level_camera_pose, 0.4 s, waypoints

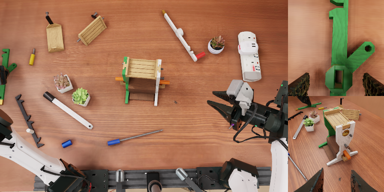R 187 643 191, -78 40 48, 52 -1 85, 29. L -564 848 357, -5 86 51, 100 2 6, 56. Camera 880, -1 95 30, 100 1 0
R547661298422540548552499585029 L359712339495586551600502506056

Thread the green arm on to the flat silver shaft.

R547661298423541549553499585029 L360715339496587550600501505056
